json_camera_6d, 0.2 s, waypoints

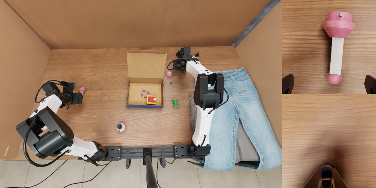R 272 -203 945, 4 -16 99, 100 4 -3, 11. L -414 21 821, -2 -7 100, 100 0 2, 77. Camera 826, -1 -36 -93
{"right": {"position": [0.272, -0.203, 0.945], "rotation": [0.032, -0.987, -0.156, 0.999, 0.037, -0.030], "gripper": 0.011}, "left": {"position": [-0.414, 0.021, 0.821], "rotation": [0.004, -0.998, -0.070, 1.000, 0.003, 0.016], "gripper": 0.077}}

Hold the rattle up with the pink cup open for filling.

{"right": {"position": [0.272, -0.203, 0.945], "rotation": [0.032, -0.987, -0.156, 0.999, 0.037, -0.031], "gripper": 0.000}, "left": {"position": [-0.405, 0.016, 0.830], "rotation": [0.044, -0.993, -0.112, 0.998, 0.048, -0.036], "gripper": 0.077}}
